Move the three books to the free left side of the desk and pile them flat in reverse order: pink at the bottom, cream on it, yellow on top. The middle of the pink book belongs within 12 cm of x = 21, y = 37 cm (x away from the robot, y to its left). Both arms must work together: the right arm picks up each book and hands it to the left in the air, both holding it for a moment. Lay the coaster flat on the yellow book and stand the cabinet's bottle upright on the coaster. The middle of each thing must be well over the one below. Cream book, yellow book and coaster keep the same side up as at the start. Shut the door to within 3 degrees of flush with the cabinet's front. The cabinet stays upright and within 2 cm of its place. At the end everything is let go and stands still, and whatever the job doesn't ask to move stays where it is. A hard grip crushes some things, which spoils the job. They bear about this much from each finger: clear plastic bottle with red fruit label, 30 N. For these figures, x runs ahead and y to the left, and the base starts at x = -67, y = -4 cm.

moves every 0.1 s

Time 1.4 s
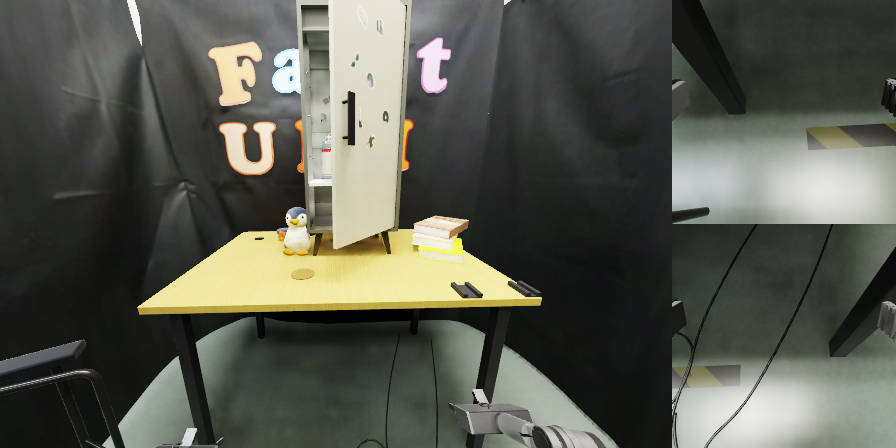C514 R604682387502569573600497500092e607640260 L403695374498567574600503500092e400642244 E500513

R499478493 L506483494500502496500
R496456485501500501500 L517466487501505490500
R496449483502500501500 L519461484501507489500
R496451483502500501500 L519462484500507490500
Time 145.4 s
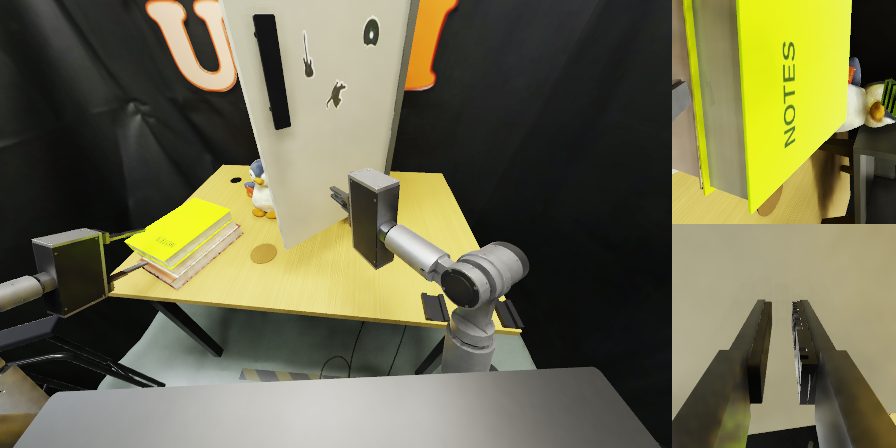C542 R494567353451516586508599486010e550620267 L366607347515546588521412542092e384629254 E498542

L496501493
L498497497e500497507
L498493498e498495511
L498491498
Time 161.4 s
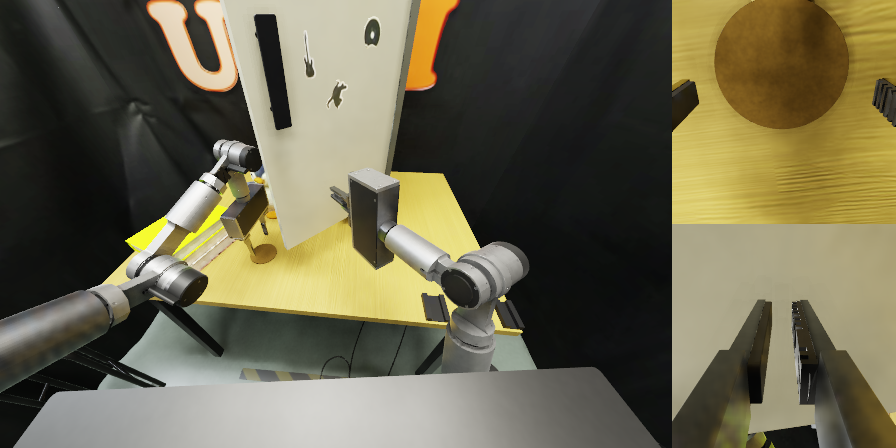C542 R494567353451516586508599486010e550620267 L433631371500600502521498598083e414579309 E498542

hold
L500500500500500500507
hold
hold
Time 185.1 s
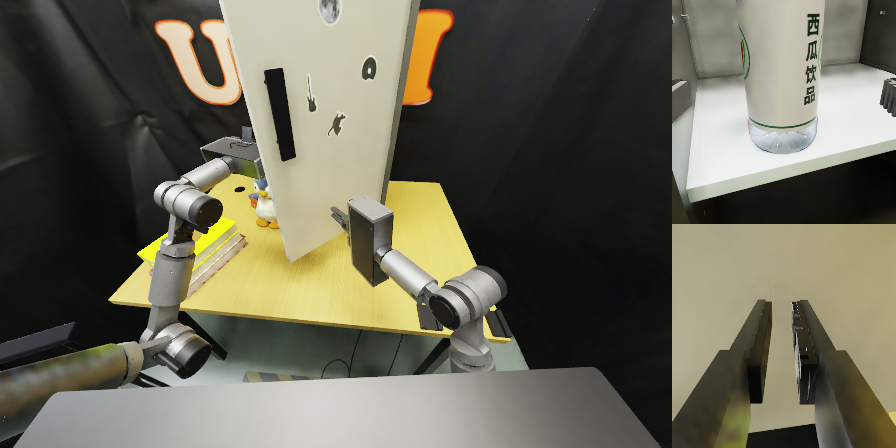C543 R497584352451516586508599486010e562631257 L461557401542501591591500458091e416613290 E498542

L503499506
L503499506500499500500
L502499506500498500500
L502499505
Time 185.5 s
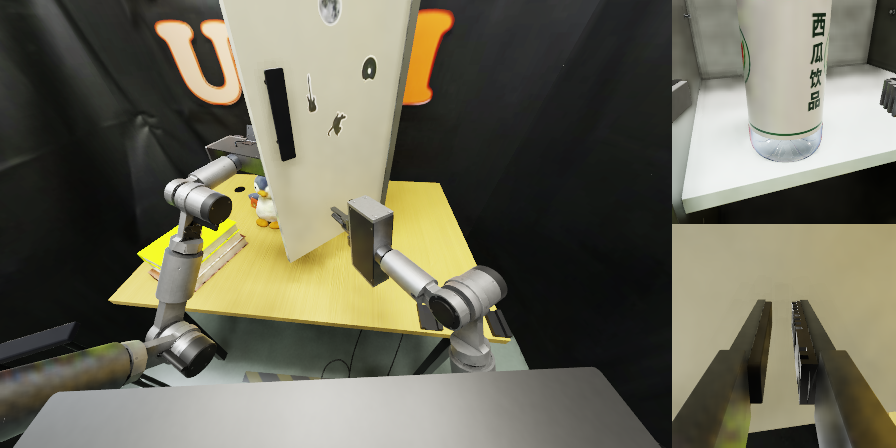C543 R497584352451516586508599486010e562631257 L463557404540501592592500460091e419612291 E498542

L502499504
L502499504500499500500
L501499504
L502499504
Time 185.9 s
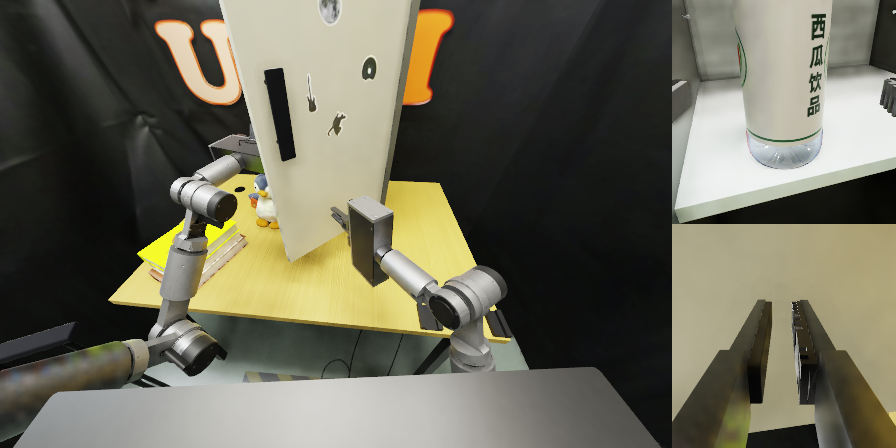C543 R497584352451516586508599486010e562631257 L464557405539501592592501461091e420611291 E498542

L502499504500499500500
L501499503
L502499503500499499500
L502499504
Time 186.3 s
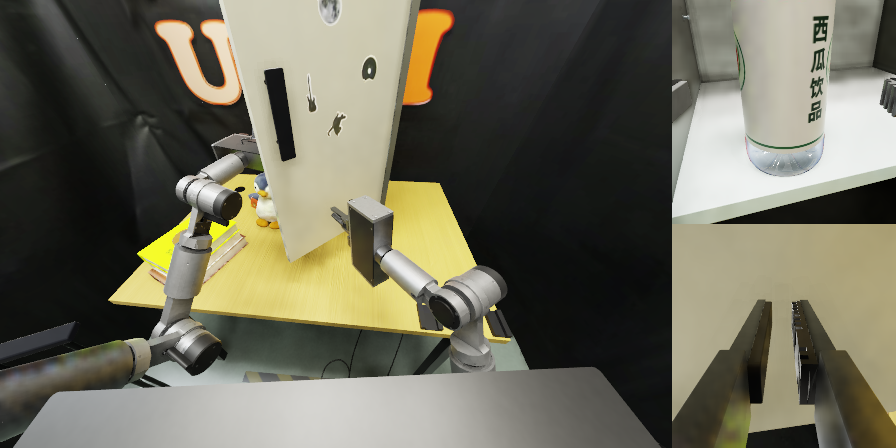C543 R497584352451516586508599486010e562631257 L465556407538501592593500462091e422610291 E498542

L502499504500499500500
L501499504
L501499504500499500500
L500499502
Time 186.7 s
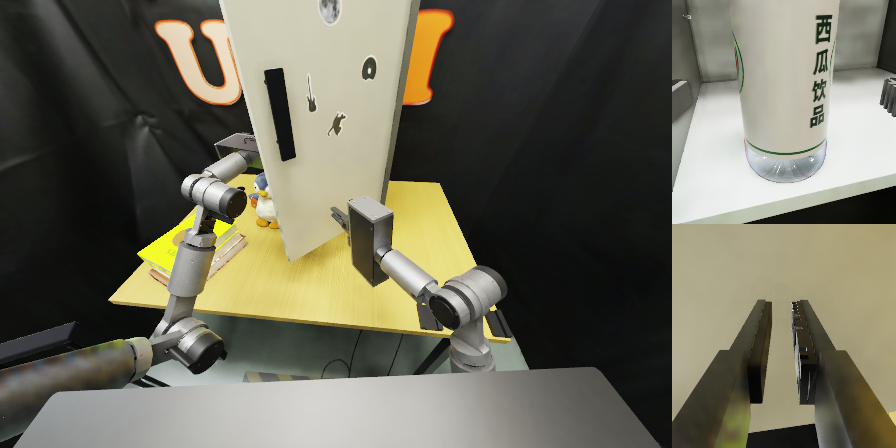C543 R497584352451516586508599486010e562631257 L465556409537501593593500463091e423610292 E498542

hold
hold
hold
L502500506
L504500511
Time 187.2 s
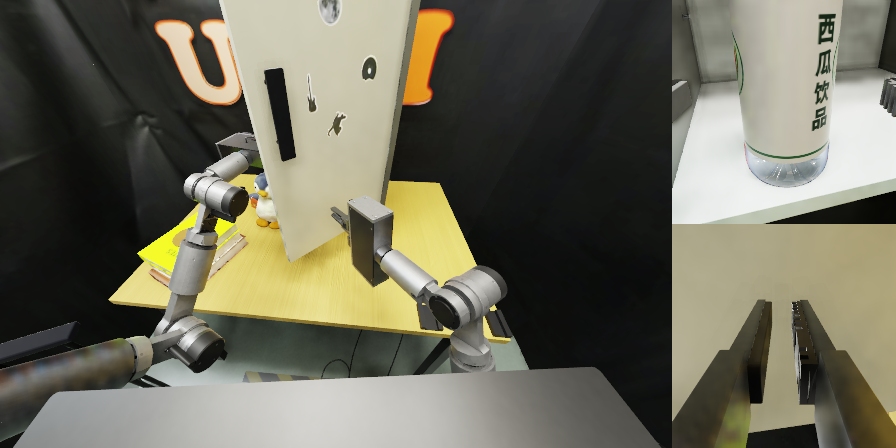C543 R497584352451516586508599486010e562631257 L465557410537501593593500463091e423609292 E498542

L505499513
L505498513
L504498511
L504498510
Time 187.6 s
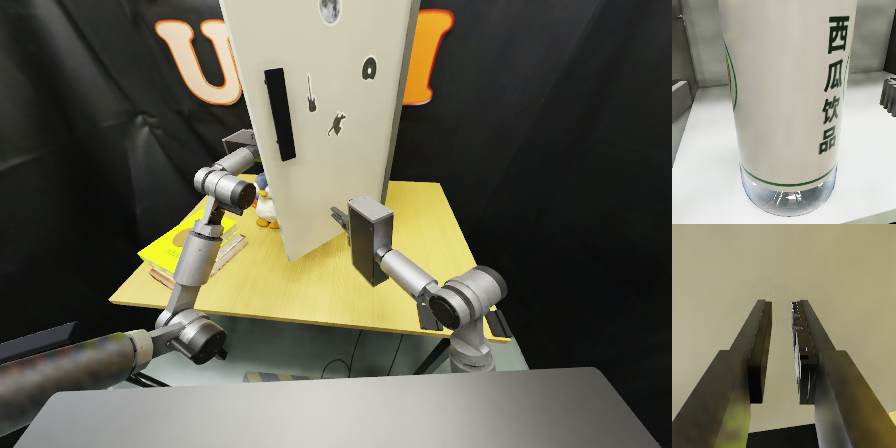C543 R497584352451516586508599486010e562631257 L467557415536501593593500464091e424606294 E498542

L504499510
L503499509
L503499508
L503499507
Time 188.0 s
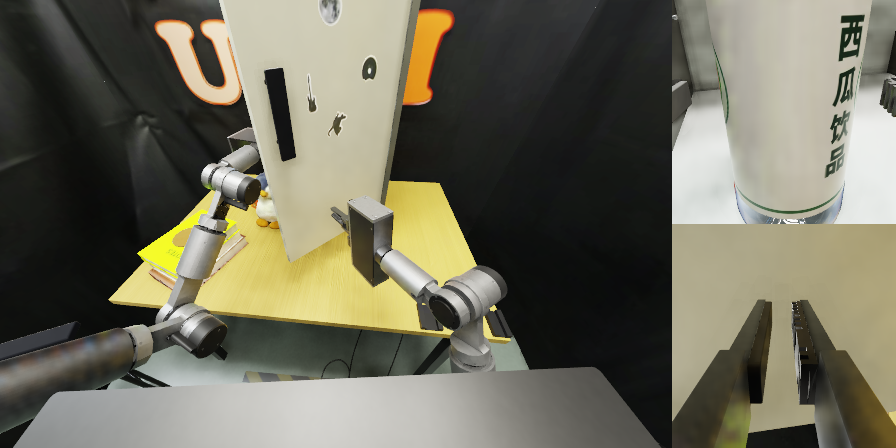C543 R497584352451516586508599486010e562631257 L469557419536501593593500464091e425604296 E498542

L502498507
L502499506
L502499505
L501499503
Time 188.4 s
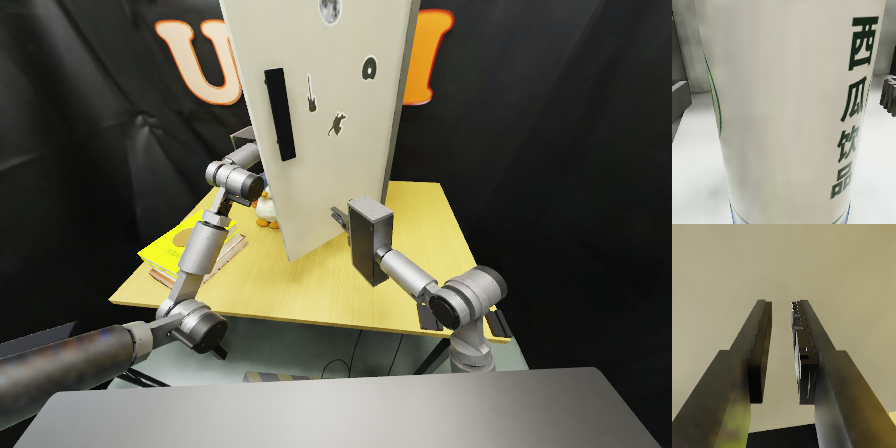C543 R497584352451516586508599486010e562631257 L470556422536501593593500464091e425602297 E498542

L500499501500500500495
L500499500500500500495
L500499500500500500489
L500500500500500500489
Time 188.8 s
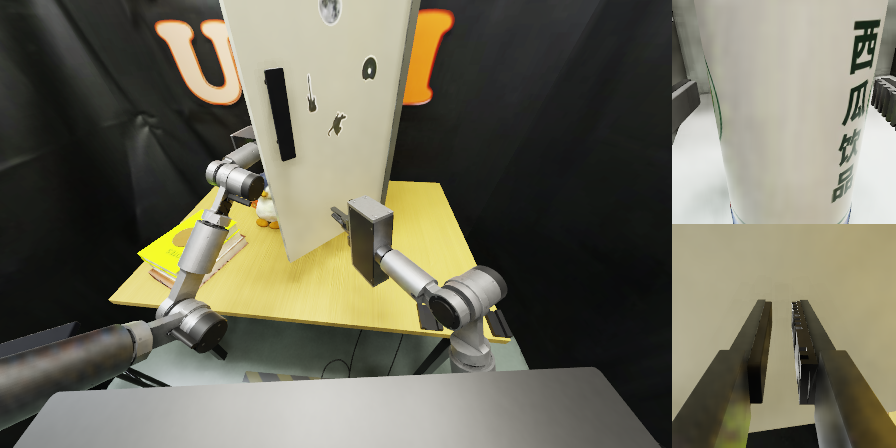C543 R497584352451516586508599486010e562631257 L470556422536501593593500464080e425602297 E498542

L500499500500500500489
L500499500500500500489
L500499500500500500489
L500500500500500500489
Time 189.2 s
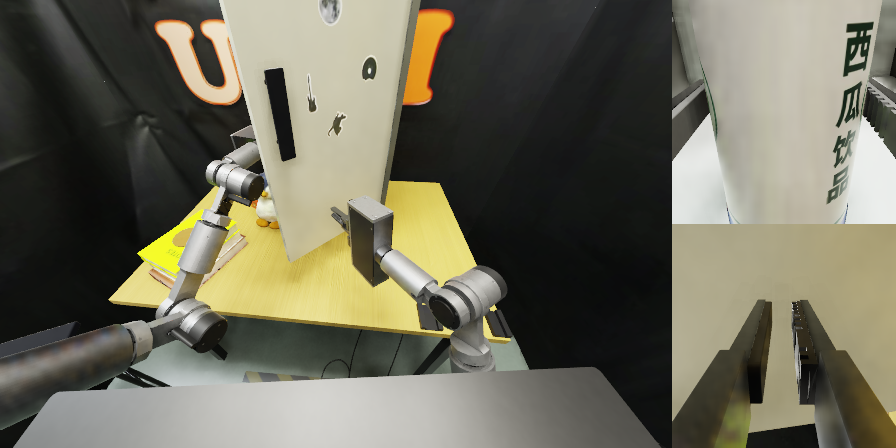C543 R497584352451516586508599486010e562631257 L470556422536500593593500464066e425602297 E498542

L500500500500500500489
L500500500500500500489
L500499500500500500490
L500499500500500500495
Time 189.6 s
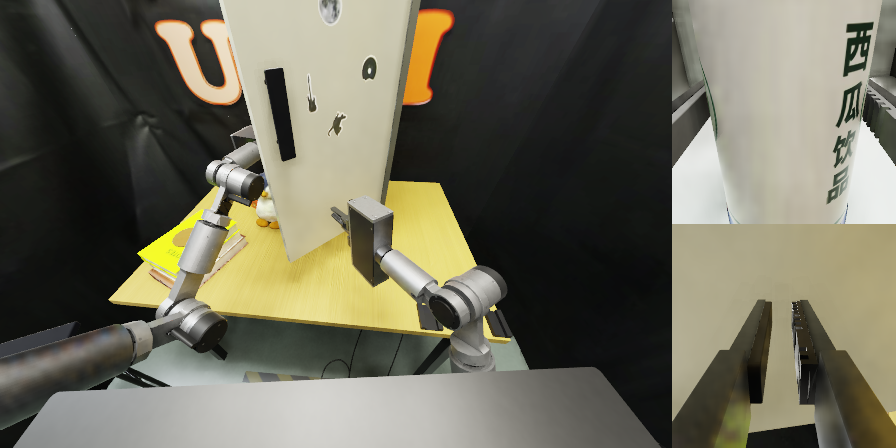C543 R497584352451516586508599486010e562631257 L470556422536500593593500464064e425601297 E498542

L500500500500500500495
L500490498500500500495
L499479497500500500505
L499485498
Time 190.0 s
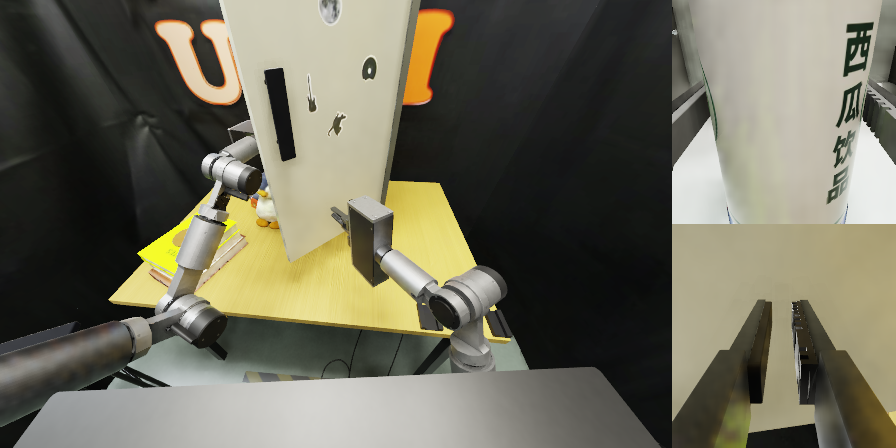C543 R497584352451516586508599486010e562631257 L469553421536501593593500464064e425600298 E498542

L500495499
hold
hold
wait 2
L497500495
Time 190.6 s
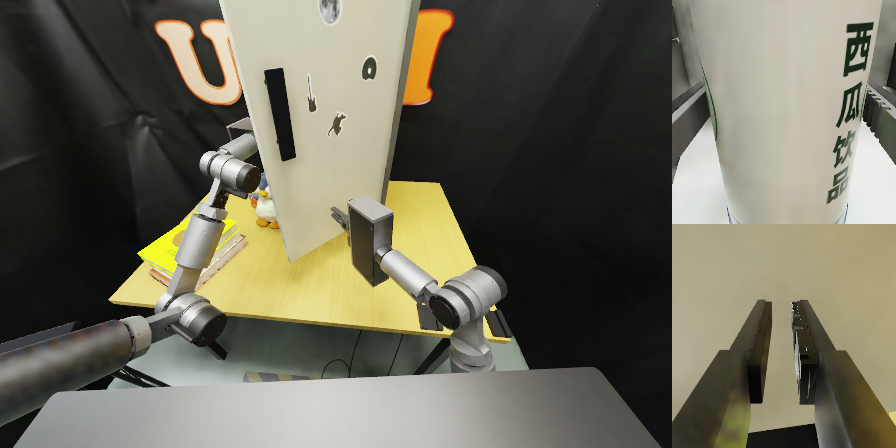C543 R497584352451516586508599486010e562631257 L469551421536500593593500464064e425600299 E498542

L495499489
L495500487
L495501487
L495500487
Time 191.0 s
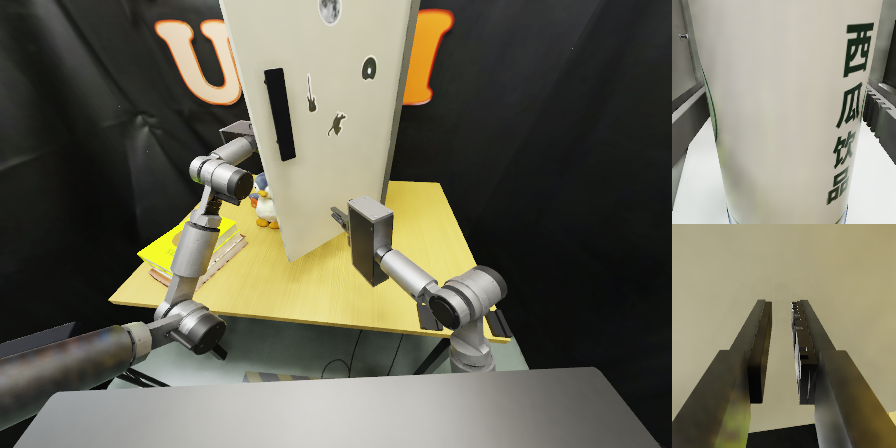C543 R497584352451516586508599486010e562631257 L467551415536500593593500464064e424603297 E498542

L495500488
L495501488
L495501488
L497500493
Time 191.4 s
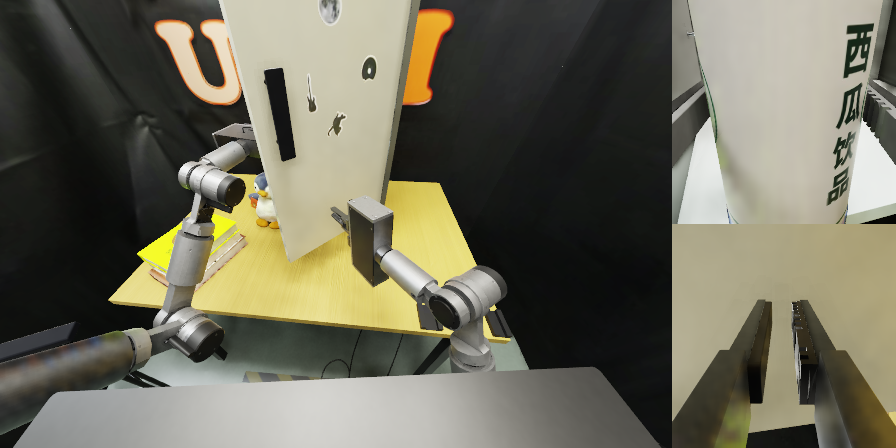C543 R497584352451516586508599486010e562631257 L465551410536500593593499464064e423606295 E498542

L497500492500502500500
L495500488500503500500
L494501488500503500500
L495501488
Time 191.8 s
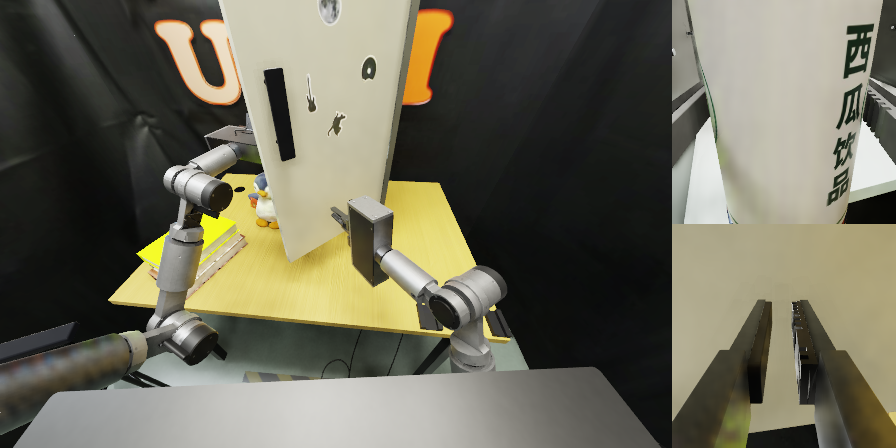C543 R497584352451516586508599486010e562631257 L463551406540500592592499460064e419608294 E498542

L495501487500502500500
L495501487500503501500
L494500488500503501500
L494500488500503500500
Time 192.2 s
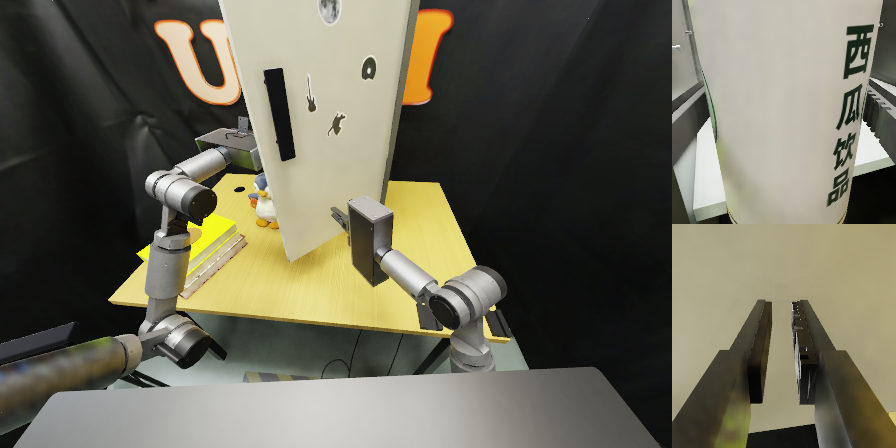C543 R497584352451516586508599486010e562631257 L461551400544500590590500456064e414610293 E498542

L496501492
L496501493500501500500
L495500489500502500500
L494500488500503500500
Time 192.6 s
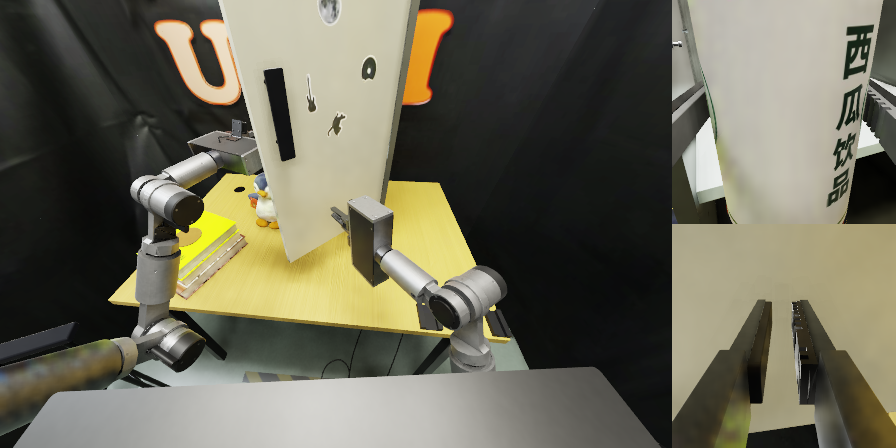C543 R497584352451516586508599486010e562631257 L459552396546500589589500454064e411612292 E498542

L494501488500503500500
L494501487500503500500
L494501487500503500500
L494501488500503500500
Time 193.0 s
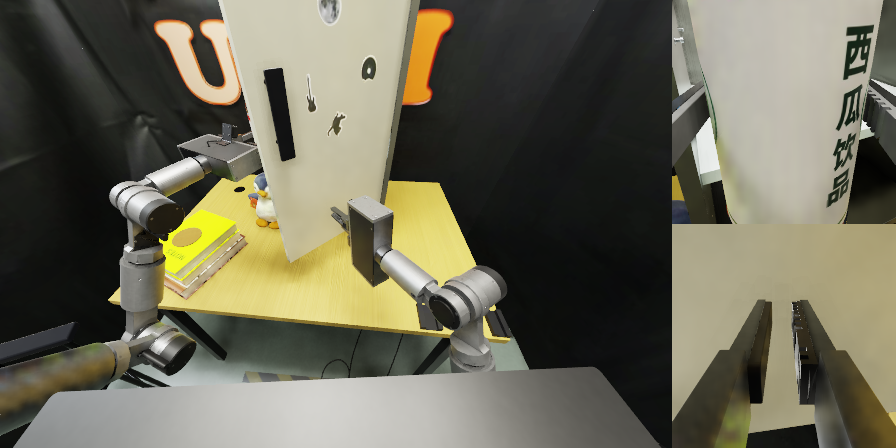C543 R497584352451516586508599486010e562631257 L457552390551500586586500449064e405614290 E498542

L494501488500503500500
L492502490
L491503491
L491504491500501501500
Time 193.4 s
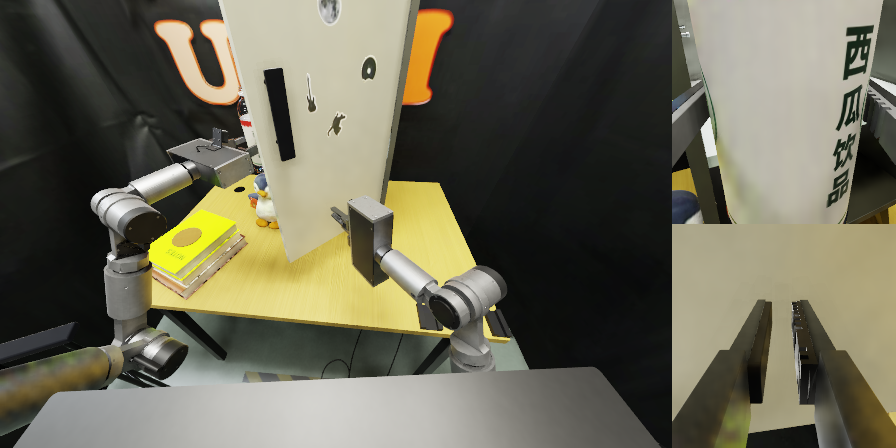C543 R497584352451516586508599486010e562631257 L453553386553500585585500447064e401615288 E498542

L490504491500502501500
L489504491
L490504491500502500500
L492504493
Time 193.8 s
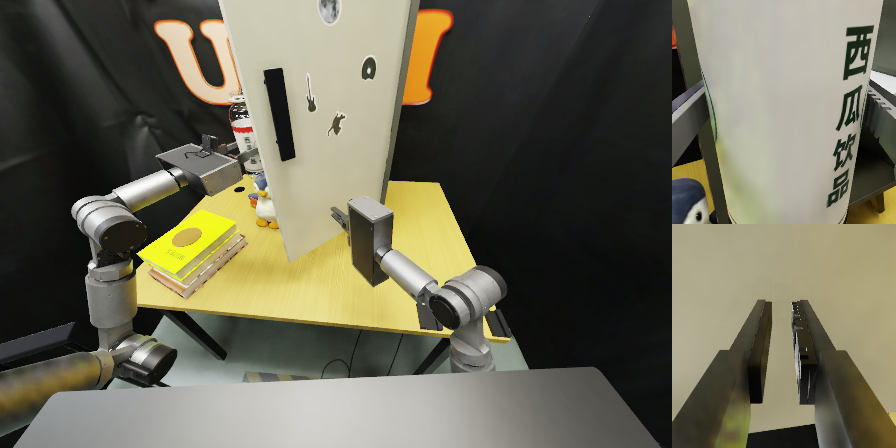C543 R497584352451516586508599486010e562631257 L449555382555501584584500445064e395617286 E498542

R496499504 L490505496
R491499508 L489507498
R489499509 L488508499
R490499508 L488507499500499500500
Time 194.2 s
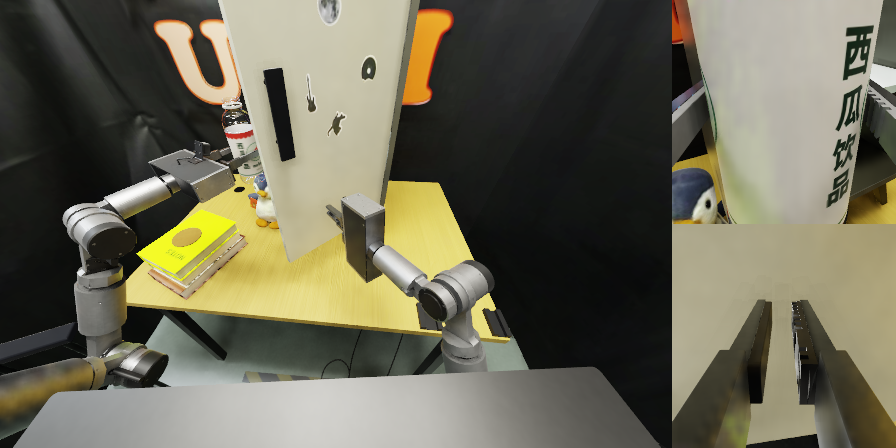C543 R494585355451517586508599486010e561630259 L444558381555500584584500445064e391619282 E498542

R490499508 L488507498
R489499509 L488507498
R489499508 L488507499500499500500
R491499507 L489506499
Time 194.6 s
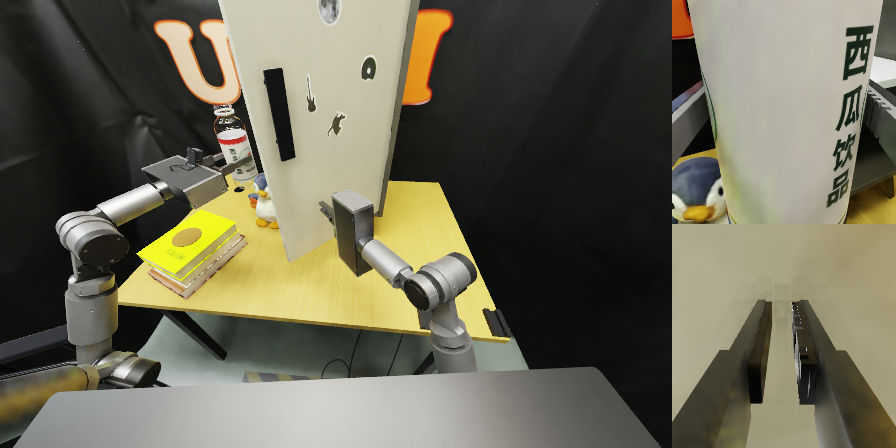C543 R490585358451517586508599486010e559628261 L440561380554500584584500446064e388620279 E498542

R494499506 L490506499
R494499506 L489507499500499500500
R495500506 L488507500
R495499506 L488507500500499500500
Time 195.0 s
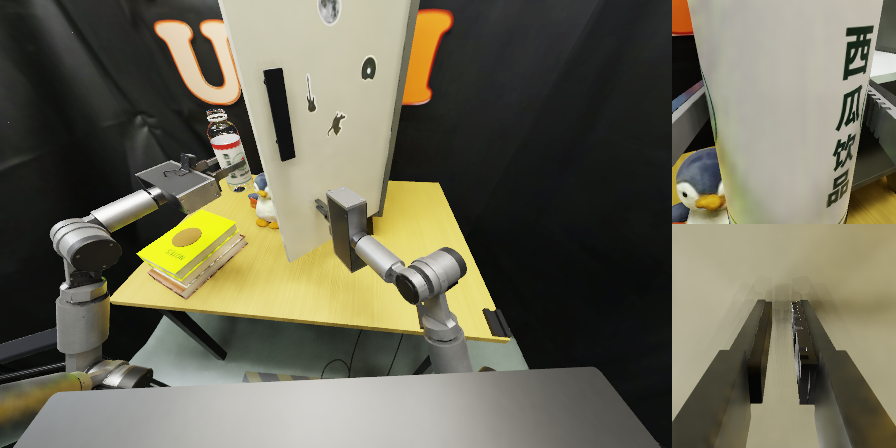C543 R487585361451517586508599486010e557627262 L435564380553500585585500447064e384622275 E498542

R495499506499501500500 L488508500
R494499506e491495500 L488508500500499500500
R494499506 L488507500
R495500506 L488507499500498500500
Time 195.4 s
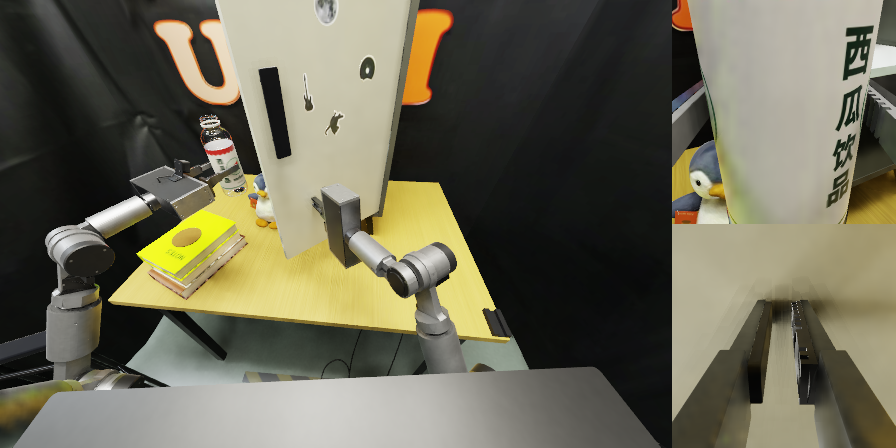C543 R485585363452517586508599485010e555625263 L430567380552500586586500448064e381623271 E498542

R497500503 L493504499
R497499503500501500500 L493505500
R497499505 L490506500
R496499506 L488507500
